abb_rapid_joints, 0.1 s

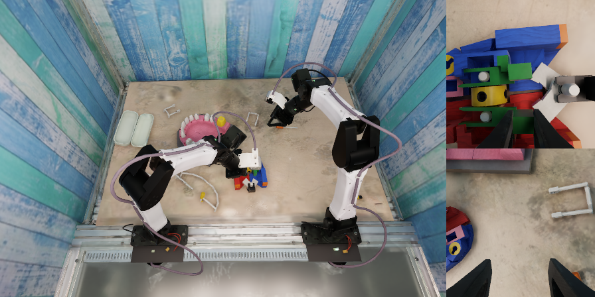R joints 12 116 99 -58 -33 -48, 416 -123 126, 9 57 -81, 91 -38 -16, 45. L joints -47 98 61 -30 20 41, 220 -8 62, 0 -50 -87, -100 2 -1, 17. Camera -176 59 924, 50 1 -86, -1 -100 -2
T_ROB_R: MoveAbsJ [12.2,116.3,99.1,-57.9,-32.9,-48.4], vmax, fine, tool0;
T_ROB_R: g_MoveTo 45.4;
T_ROB_L: MoveAbsJ [-46.5,97.8,60.8,-30.2,20.5,41.3], vmax, fine, tool0;
T_ROB_L: g_MoveTo 16.9;

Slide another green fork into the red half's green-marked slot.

T_ROB_R: MoveAbsJ [13.9,122.8,104.7,-52.3,-26.3,-50.9], vmax, fine, tool0;
T_ROB_R: g_MoveTo 45.3;
T_ROB_L: MoveAbsJ [-46.3,98.6,61.7,-31.7,22.6,45.7], vmax, fine, tool0;
T_ROB_L: g_MoveTo 1.9;
